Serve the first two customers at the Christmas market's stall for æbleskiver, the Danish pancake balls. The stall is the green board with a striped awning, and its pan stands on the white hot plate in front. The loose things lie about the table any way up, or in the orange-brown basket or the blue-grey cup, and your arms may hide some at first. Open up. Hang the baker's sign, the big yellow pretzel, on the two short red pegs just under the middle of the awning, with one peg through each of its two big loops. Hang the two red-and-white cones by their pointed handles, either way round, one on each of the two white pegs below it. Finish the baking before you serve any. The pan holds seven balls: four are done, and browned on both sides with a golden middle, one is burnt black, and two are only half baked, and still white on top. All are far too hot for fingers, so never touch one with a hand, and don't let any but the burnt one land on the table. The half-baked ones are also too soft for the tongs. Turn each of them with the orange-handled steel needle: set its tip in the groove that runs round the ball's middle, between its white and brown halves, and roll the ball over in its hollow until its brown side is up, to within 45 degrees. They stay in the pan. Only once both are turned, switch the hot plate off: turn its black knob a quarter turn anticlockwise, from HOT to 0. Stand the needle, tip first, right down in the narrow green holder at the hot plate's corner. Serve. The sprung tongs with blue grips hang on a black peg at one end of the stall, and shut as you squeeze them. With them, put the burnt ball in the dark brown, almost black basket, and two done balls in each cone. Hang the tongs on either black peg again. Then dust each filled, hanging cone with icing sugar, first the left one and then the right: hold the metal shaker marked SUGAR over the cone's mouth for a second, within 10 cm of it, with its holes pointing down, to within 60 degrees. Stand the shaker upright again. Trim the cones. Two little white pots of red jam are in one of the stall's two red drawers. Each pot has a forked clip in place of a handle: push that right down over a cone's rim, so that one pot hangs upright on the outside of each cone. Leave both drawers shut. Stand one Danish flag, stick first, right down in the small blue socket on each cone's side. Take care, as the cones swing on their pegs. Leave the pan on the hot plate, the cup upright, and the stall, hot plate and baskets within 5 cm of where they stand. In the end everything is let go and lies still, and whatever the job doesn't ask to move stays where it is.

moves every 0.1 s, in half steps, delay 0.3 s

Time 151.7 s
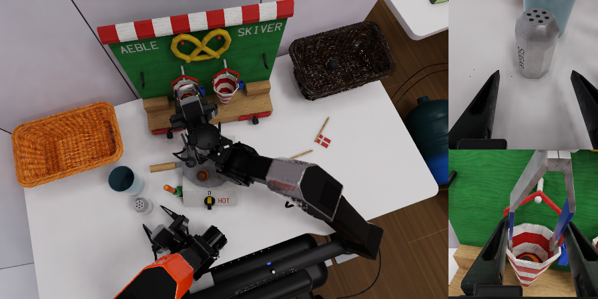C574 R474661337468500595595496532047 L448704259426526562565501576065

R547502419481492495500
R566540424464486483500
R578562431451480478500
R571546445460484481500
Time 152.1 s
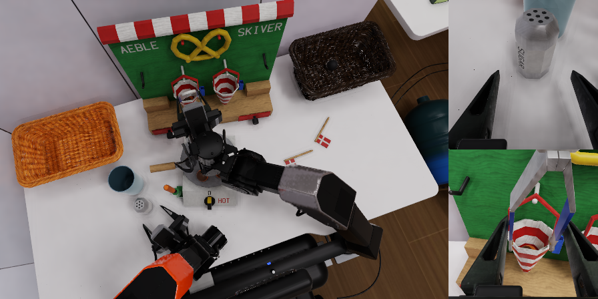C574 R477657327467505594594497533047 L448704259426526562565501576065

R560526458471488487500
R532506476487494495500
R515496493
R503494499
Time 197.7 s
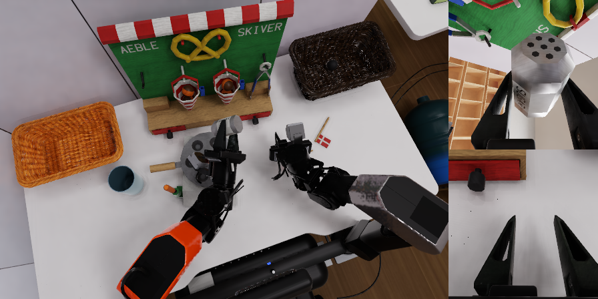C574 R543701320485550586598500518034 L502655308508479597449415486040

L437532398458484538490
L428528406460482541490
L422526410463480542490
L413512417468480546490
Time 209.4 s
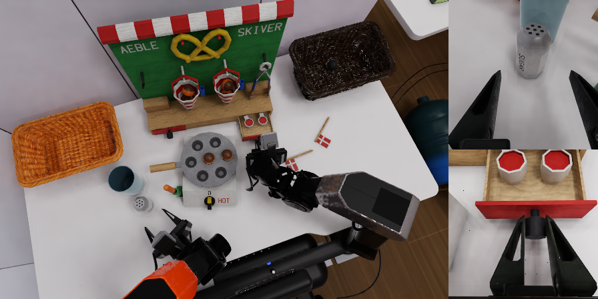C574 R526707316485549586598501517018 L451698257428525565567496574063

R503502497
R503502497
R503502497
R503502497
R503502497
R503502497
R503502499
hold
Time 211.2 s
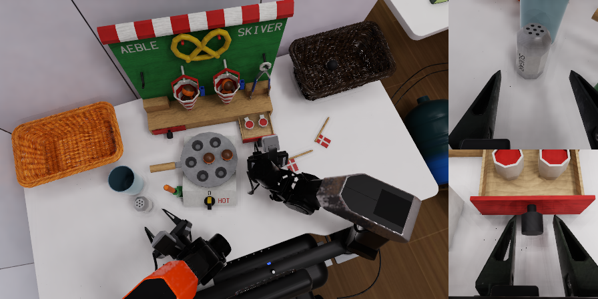C574 R528708314485550585599500517032 L451698257428525565567496574063

R501472468502498501500
R501458473498482487500
R505452487492470474500
R513446511489460477510
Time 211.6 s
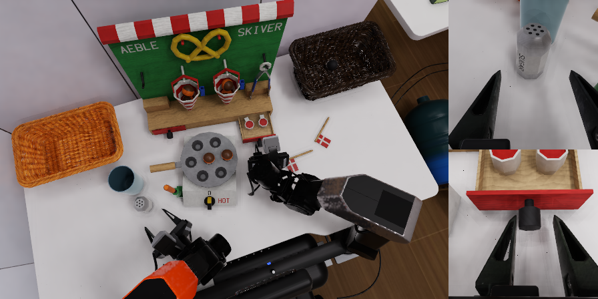C574 R528708312486552584599499517032 L451698257428525565567496574063

R516446525485454482510
R527452542485454499505
R525458548485452512500
R529468560494454523500
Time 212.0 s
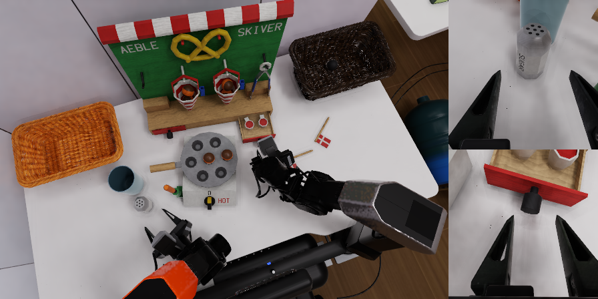C574 R530703309477563574589482543039 L451698257428525565567496574063

R524476568501454532500
R524490564507468528500
R519506552508478520500
R505510527505488508500
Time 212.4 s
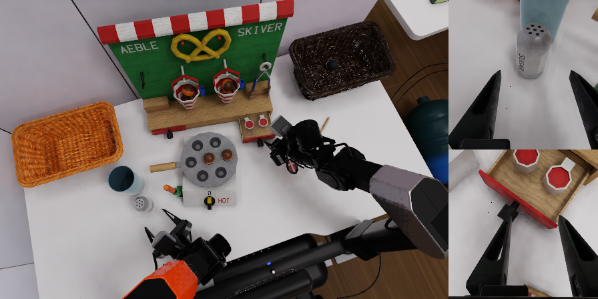C574 R534698317446566553567495574042 L451698257428525565567496574063

R503508514
R498500506
R496496505
R496494505
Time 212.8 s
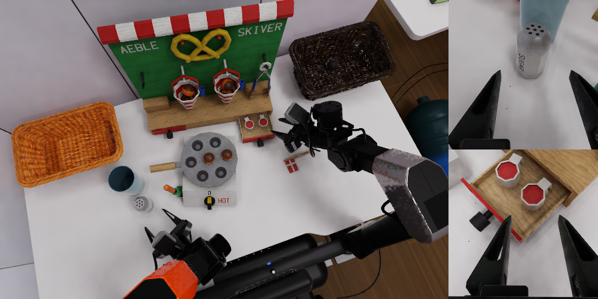C574 R538698324432557546556500583042 L451698257428525565567496574063

R496494505
R496494505
R498492506
R498492506
R496492505
R496494505
R498494506
R498494506
R498494506
R496494505
R498492506
R498492506
R498492506
R496494505
R496494505
R499494504
R499494504
R499496504
R499496504
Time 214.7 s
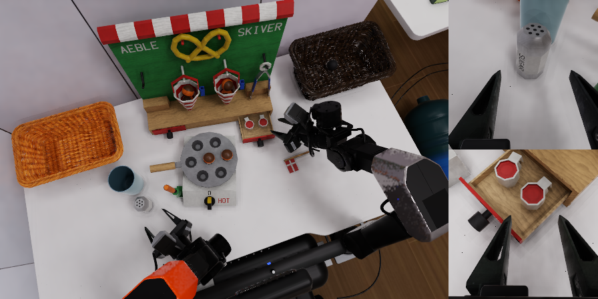C574 R538698325433558546556500583042 L451698257428525565567496574063

R499496504
R485508512
R474516518502502501500
R470526517
R479522511
R483518511
R484512513
R485512512
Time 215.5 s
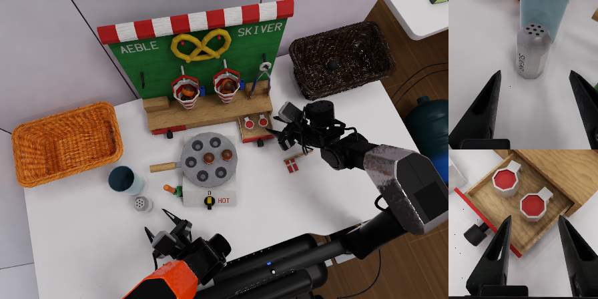C574 R534700327433557547557499582042 L451698257428525565567496574063

R488510509
R488510509
R488508510
R486508510
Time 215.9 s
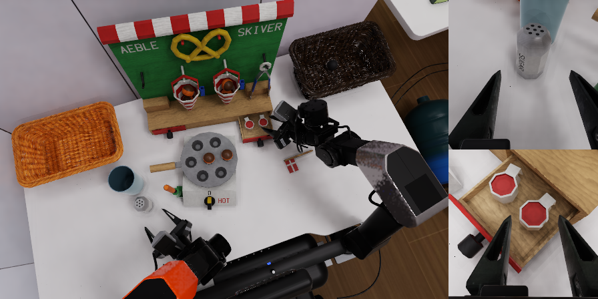C574 R532703329433557547557500582042 L451698257428525565567496574063

R488506509
R492504505
R497502503
R497500501500502500460
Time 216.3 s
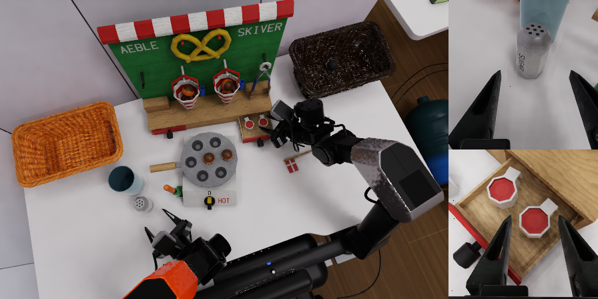C574 R530704330433557547557500582042 L451698257428525565567496574063

R497498501500502500460
R497498501500500500473
R497498501502500501474
R497498501502500501474
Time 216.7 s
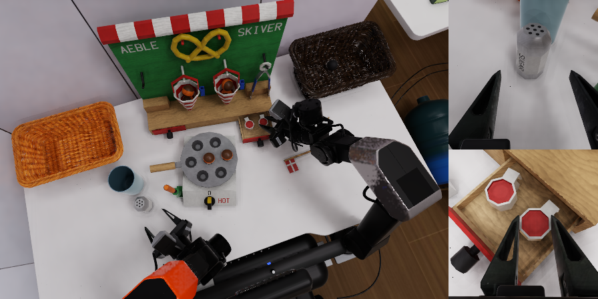C574 R530705330433558547558500582027 L451698257428525565567496574063

hold
hold
hold
hold
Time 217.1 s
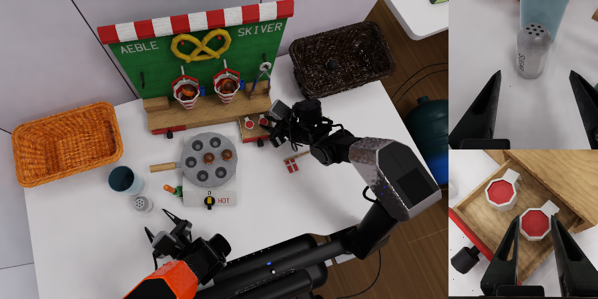C574 R529705330433557547558499582027 L451698257428525565567496574063

R497484501
R498470499
R486442491498500499490
R475418482498500499490
R455394484495500496490
R445386488490500492490
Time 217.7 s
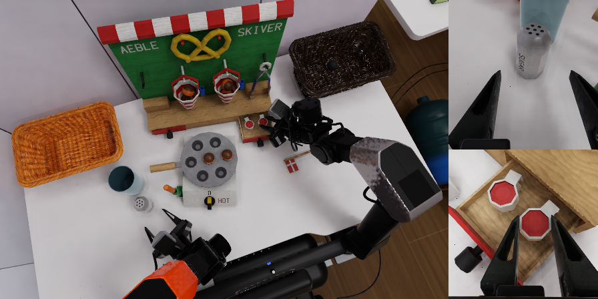C574 R529703330434559546558500582027 L451698257428525565567496574063

R435380502494498498490
R436386511497500503490
R435402521498500506490
R429412525499500508490
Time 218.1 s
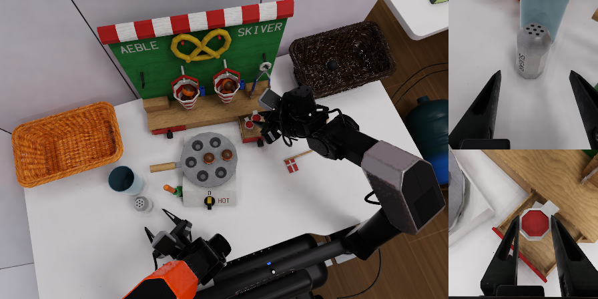C574 R521684326437565543558503581027 L451698257428525565567496574063

R435456527
R441498527
R466524517495500496490
R484522509
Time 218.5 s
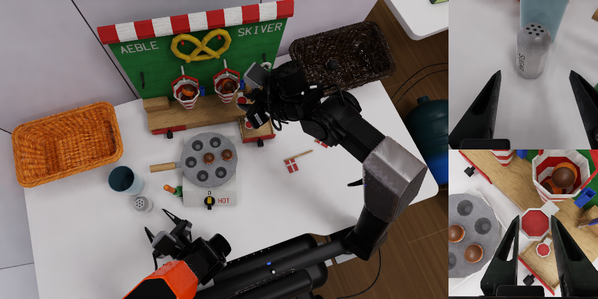C574 R509662329434561543558506581027 L451698257428525565567496574063

R497514503
hold
hold
hold
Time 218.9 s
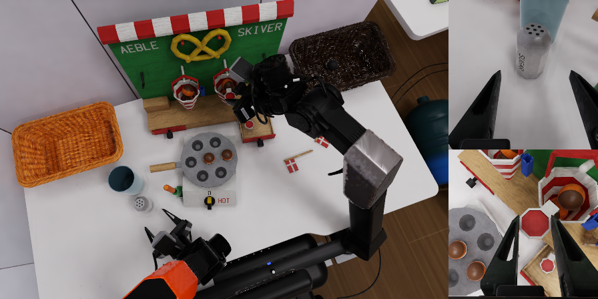C574 R503665332435563542558506581027 L451698257428525565567496574063

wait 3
R503504497499498504490
R507508492499498508490
R509510493
R510504497
R504504501
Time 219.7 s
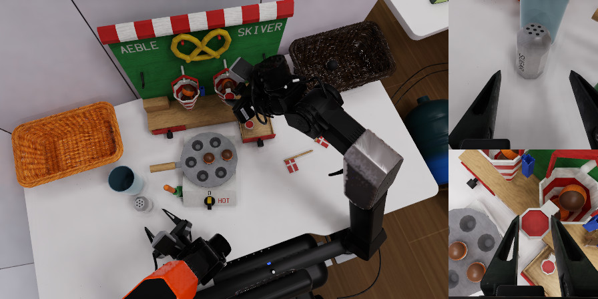C574 R502666332433562541557508582027 L451698257428525565567496574063

R501510503498500499490
R501512504494500498490
R500510506
R499514508494500500490
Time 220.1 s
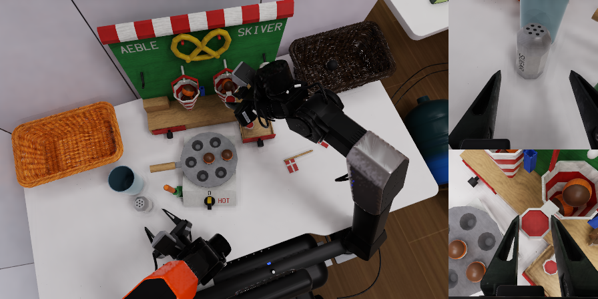C574 R503668331432561541557508582027 L451698257428525565567496574063

R500516506494500500490
R502518505494500498490
R501518503494500498490
R501518503
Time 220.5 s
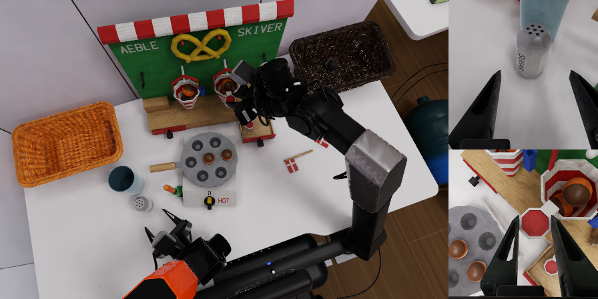C574 R503668332432562539557511582027 L451698257428525565567496574063

R501514503
R501508503
R502506501
R500504500
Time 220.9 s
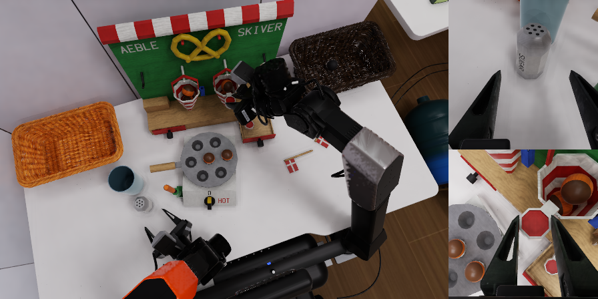C574 R503670332433563538557512581027 L451698257428525565567496574063

R502504501
R501504498
R503504499
R503504499
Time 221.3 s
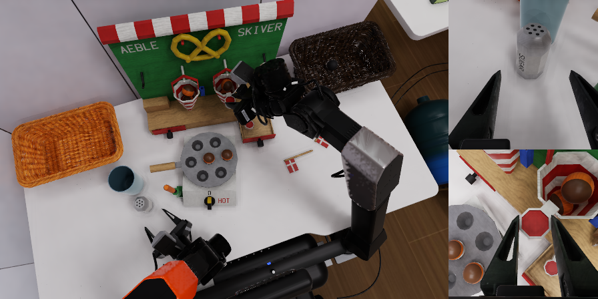C574 R503671332432563538557512581027 L451698257428525565567496574063

R501504498
R503504499
R502504501
R502504501
R503504499
R503504499
R501504498
R501504498
R502504501
R502504501
hold
R503504499
R501504498
hold
hold
R502504501
R502504501
hold
R501504498496500499514
R501504498496500499512
R500504500498500499509
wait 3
R510488497
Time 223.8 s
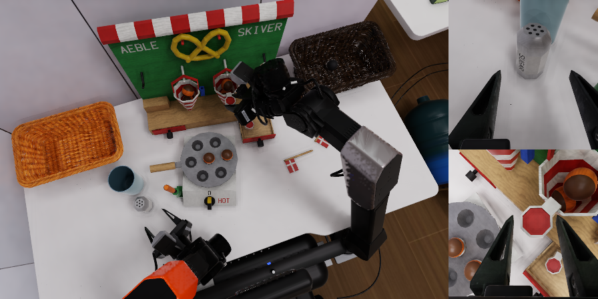C574 R503672332433565537557513581038 L451698257428525565567496574063

R521478490
R545484482504496501500
R562488476509492505500
R574534478514484509500
R576574479520478516500
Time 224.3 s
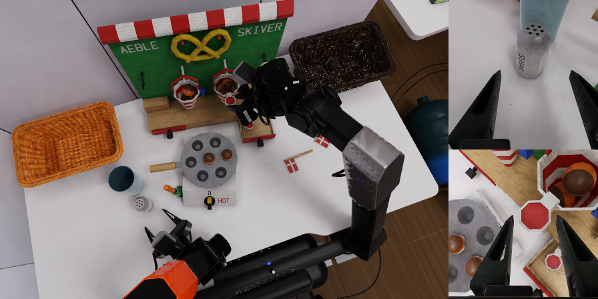C574 R505672331433565536557514581038 L451698257428525565567496574063

R580604480522478515500
R580618480524476515500
R566598483519482511500
R549578488512490507500
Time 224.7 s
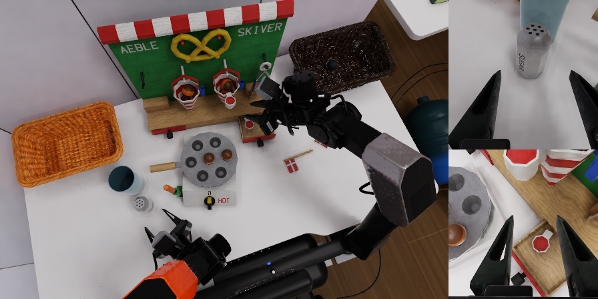C574 R516678328425557533547510588038 L451698257428525565567496574063

R522540493508494503500
R508520496
hold
hold
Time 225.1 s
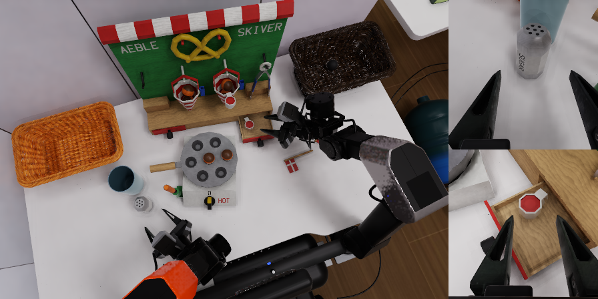C574 R528697325416545530533500594038 L451698257428525565567496574063

hold
R483506506502502501500
R469514510500504500500
R466520507498504499500
R477518504
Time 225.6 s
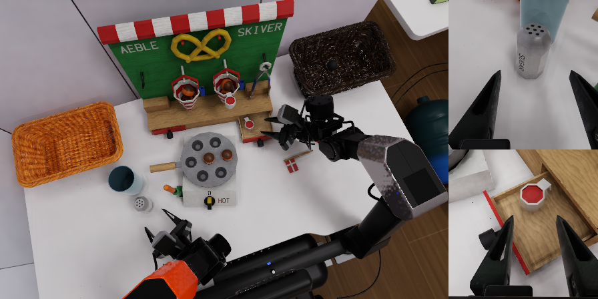C574 R529699325416545530533499594038 L451698257428525565567496574063

R482516504
R483512506
R483512505
R488510504
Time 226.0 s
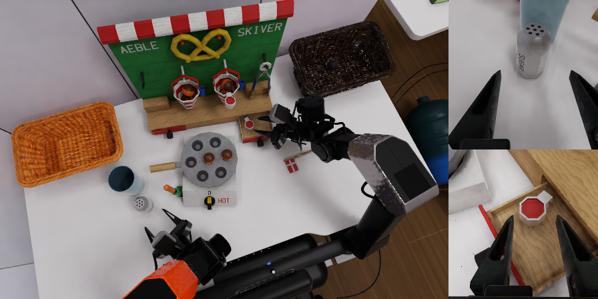C574 R524701327417545532535499594038 L451698257428525565567496574063

R488508504
R485508505
R485508505
R488510504
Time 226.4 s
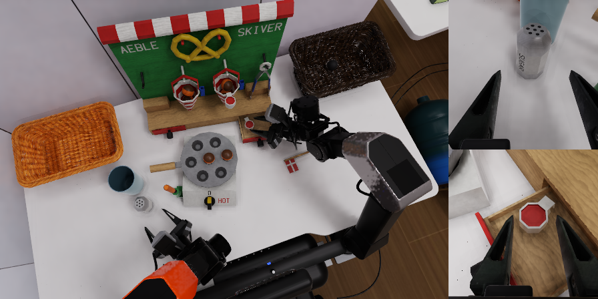C574 R521703328417545532535499594038 L451698256428525565567496574063

R493506502
R497504501
R499500502500502500462
R500500500500502500462
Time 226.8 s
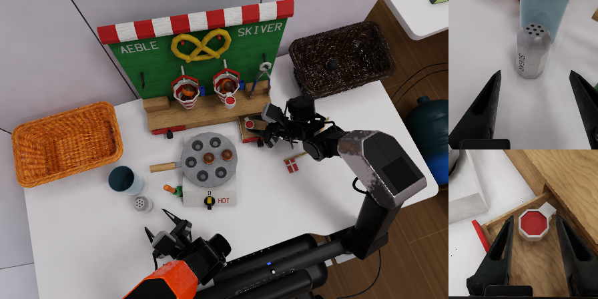C574 R519704328417545532535499594038 L451698256428525565567496574063

R498500499500500500474
R498500499499500502474
R498500499499500502474
hold
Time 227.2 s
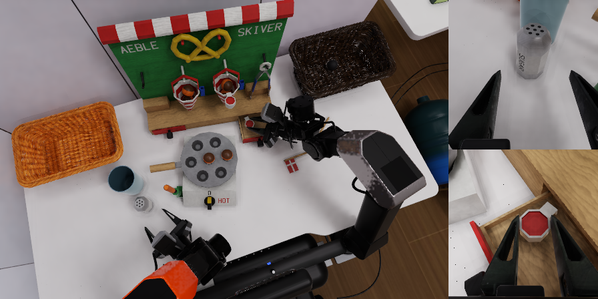C574 R519704329417545532536499593027 L451698256428525565567496574063

hold
hold
hold
R499486497
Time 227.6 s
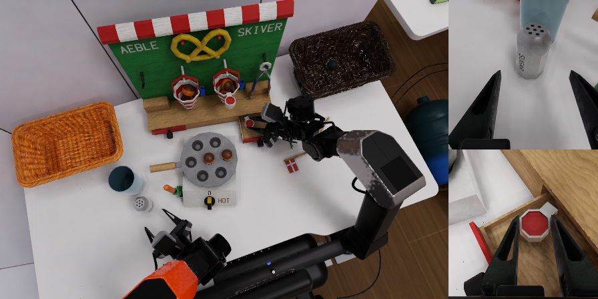C574 R519704329417545532536499593027 L451698256428525565567496574063

R497470497
R485442484499502497490
R474414473501506496490
R456392458503512497490
R447384453504518495490
R428382457504514499490
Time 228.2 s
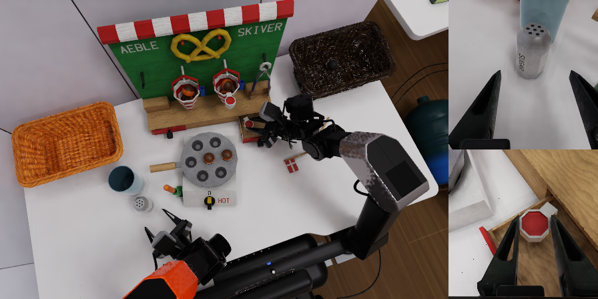C574 R517700327419548532538502593027 L451698256428525565567496574063

R420386469504512506490
R409404492503510510490
R400424506499508508490
R394452529494506506490
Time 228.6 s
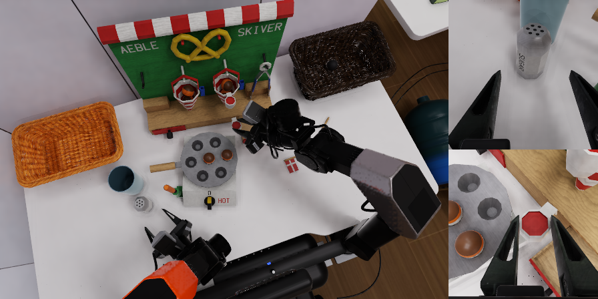C574 R506680319425551542549500587027 L451698256428525565567496574063

R387472542490504505490
R408498547491506501490
R427522544490506498490
R456530527492502497490
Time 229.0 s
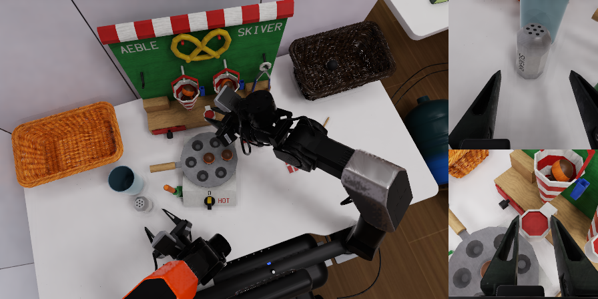C574 R487662321424546546554505584027 L451698256428525565567496574063

R480528514
R497522503
hold
R502494501
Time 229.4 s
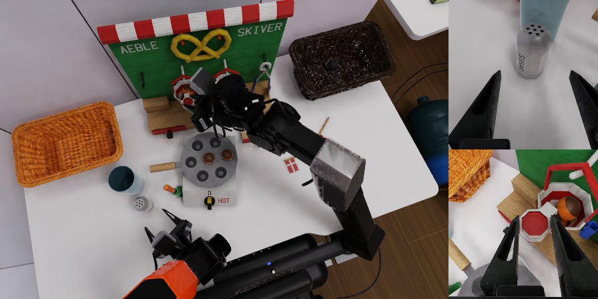C574 R476662327424546546556510582027 L451698256428525565567496574063

R502492501
R502494501
R502496501
R502496501
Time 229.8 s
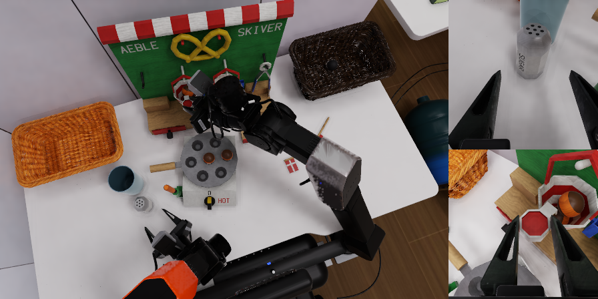C574 R475665327425548545556510582027 L451698256428525565567496574063

R502496501
R502496501
R502496501
R502496501
R502496501
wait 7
R500502494502502501490
R502504488504504501490
R503506491
R500506494
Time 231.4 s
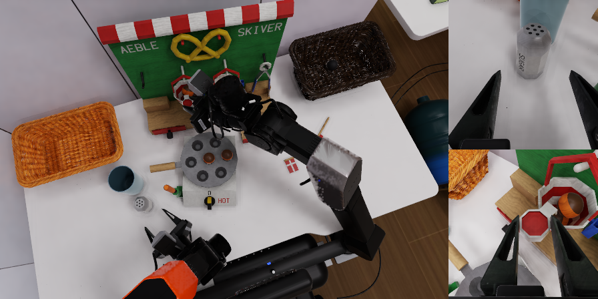C574 R475665328425548546556510582027 L451698256428525565567496574063

R500510500
R501518503496500499490
R501518504
R499514508494502500490
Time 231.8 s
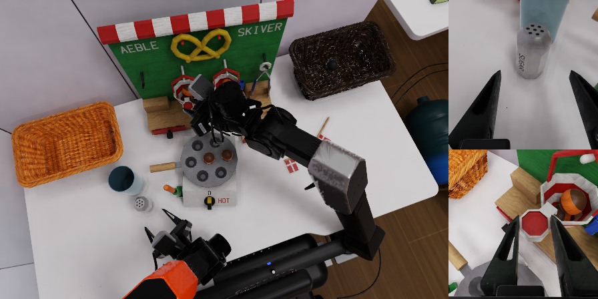C574 R476666326425547547557508582027 L451698256428525565567496574063

R499514508494502500490
R499518508494500498490
R498520506492500497490
R498520506494502500490
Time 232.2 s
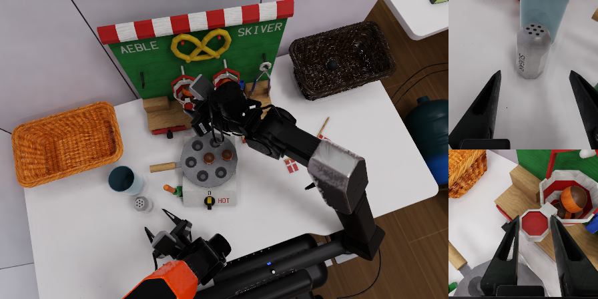C574 R476667327425547547557510581027 L451698256428525565567496574063

R499520504
R499518502496500499490
R499512502
R499508502
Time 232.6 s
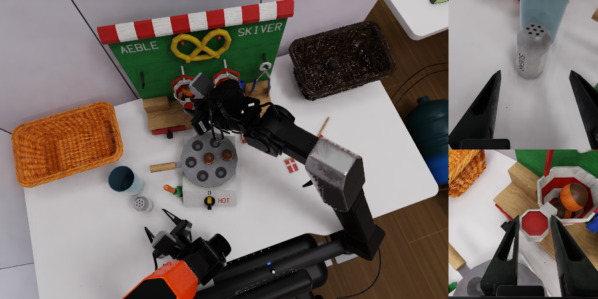C574 R476669327426549546558512581027 L451698256428525565567496574063

R499506502
R499506502
R499506502
R499506502
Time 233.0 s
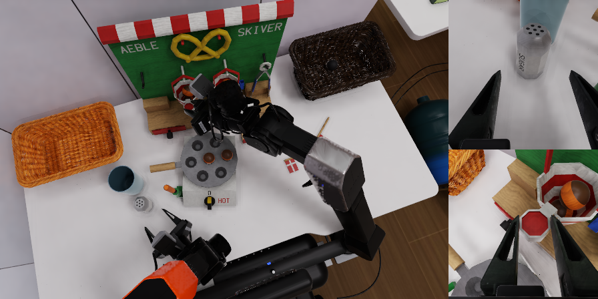C574 R476670327426549545557512581027 L451698256428525565567496574063

R499506502
R499506502
R500506500
R500506500
R499506502
R499506502
R502506501
R500506500
R500504500
R500504500
R500506500
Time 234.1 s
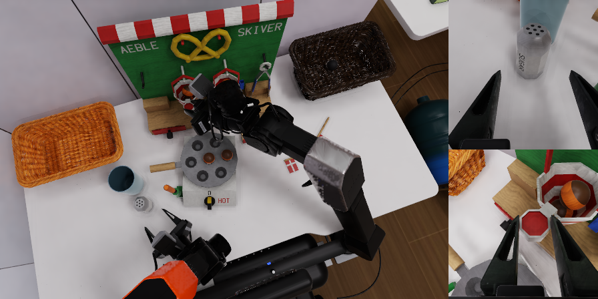C574 R475670328426549545557513581027 L451698256428525565567496574063

R500506500
R500506500
R500504500
R500504500
R500504500
R500504500
R500504500
R500506500
R500506500498500499514
R500504500498500499507
R500504500
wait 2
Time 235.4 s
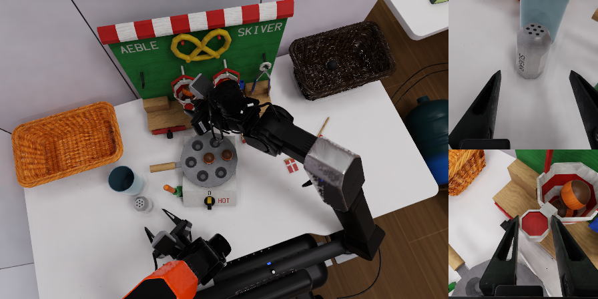C574 R476670327426550545557513581032 L451698256428525565567496574063

hold
hold
R512494496
R523486489
R546482478499508496500
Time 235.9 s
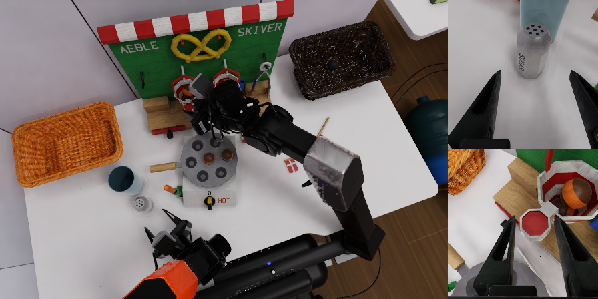C574 R475671327426550545557513581034 L451698256428525565567496574063

R562470469499514496500
R582494462498532489500
R595520460495548483500
R601536445499548485500
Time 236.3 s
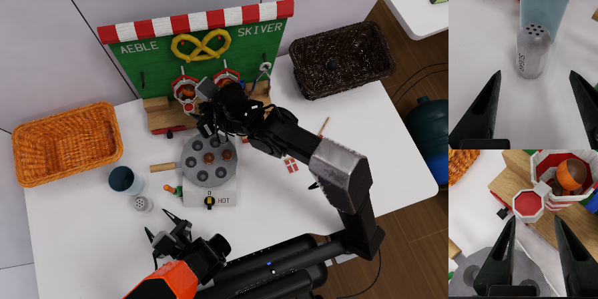C574 R479673326428554545559513579034 L451698256428525565567496574063

R608536443509548488500
R607546441513542494500
R602550443516538502500
R600568453516534502500
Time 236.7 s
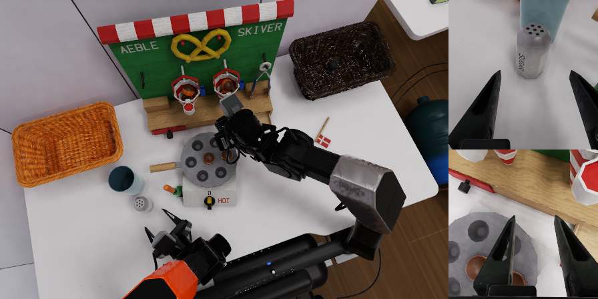C574 R500680319456562565585506552034 L451698256428525565567496574063

R594580458516528502500
R573570469513522500500
R554558475507514498500
R526530488503506499500
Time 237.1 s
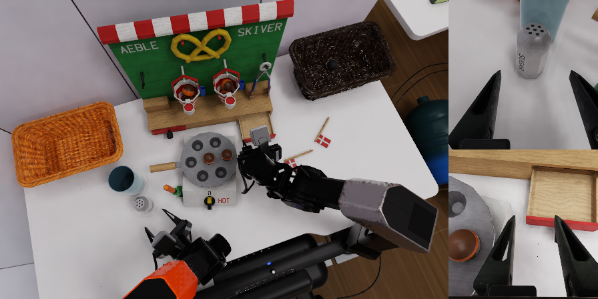C574 R520692310477554581596502526034 L451698256428525565567496574063

R510514495
hold
hold
hold
